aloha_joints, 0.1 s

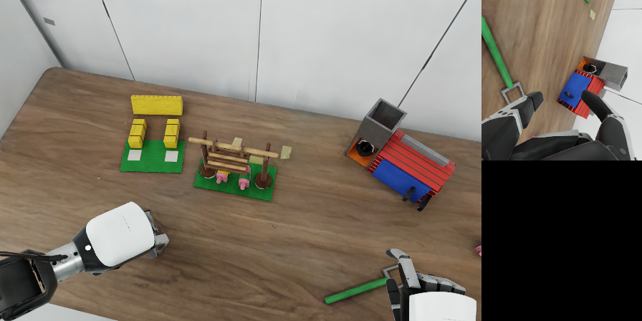R joints 22 -31 5 -40 -67 12 -5, 339 -260 165, 73 13 -67, 63 26 73, 45, tips -10 122 180, -8 188 174, -12 129 110, -34 125 105, -51 127 109. L joints -7 52 -25 -50 51 3 -45, 295 172 92, 1 -3 -100, 49 -87 3, 35, tips 54 128 170, 50 185 164, 41 132 105, 62 129 97, 78 128 96. Camera 169 -42 764, 46 10 -88, 22 -98 0
[-0.121, 0.915, -0.434, -0.871, 0.898, 0.047, -0.783, 0.35, 0.054, 0.128, 0.170, 0.050, 0.185, 0.164, 0.041, 0.132, 0.105, 0.062, 0.129, 0.097, 0.078, 0.128, 0.096, 0.381, -0.534, 0.084, -0.693, -1.167, 0.201, -0.083, 0.45, -0.010, 0.122, 0.180, -0.008, 0.188, 0.174, -0.012, 0.129, 0.110, -0.034, 0.125, 0.105, -0.051, 0.127, 0.109]

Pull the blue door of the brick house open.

[-0.108, 0.939, -0.379, -0.897, 0.839, 0.079, -0.739, 0.42, 0.054, 0.129, 0.170, 0.049, 0.184, 0.164, 0.041, 0.132, 0.105, 0.062, 0.129, 0.097, 0.078, 0.128, 0.096, 0.299, -0.552, 0.057, -0.612, -1.261, 0.107, -0.040, 0.50, -0.010, 0.122, 0.180, -0.008, 0.188, 0.174, -0.012, 0.129, 0.110, -0.034, 0.125, 0.105, -0.051, 0.127, 0.109]
